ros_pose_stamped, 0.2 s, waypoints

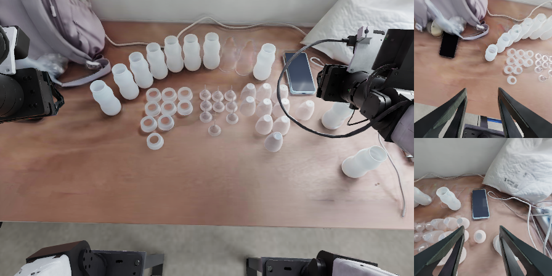R 408 -281 152, 78 -2 -62, -5 -100 -3, 58. L 272 289 229, 49 11 -86, 21 -98 0, 52. Camera 50 -10 564, 43 2 -90, 4 -100 -1
right_pose: {position: {x: 0.4083, y: -0.2814, z: 0.1525}, orientation: {x: -0.900, y: 0.031, z: -0.435, w: 0.002}}
right_gripper: {position: 0.0584}
left_pose: {position: {x: 0.2723, y: 0.2885, z: 0.2289}, orientation: {x: -0.960, y: -0.102, z: -0.259, w: 0.029}}
left_gripper: {position: 0.0523}

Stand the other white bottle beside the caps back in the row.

right_pose: {position: {x: 0.3853, y: -0.3216, z: 0.1628}, orientation: {x: -0.889, y: 0.098, z: -0.444, w: -0.046}}
right_gripper: {position: 0.0587}
left_pose: {position: {x: 0.2724, y: 0.2885, z: 0.2288}, orientation: {x: -0.960, y: -0.101, z: -0.259, w: 0.029}}
left_gripper: {position: 0.0529}
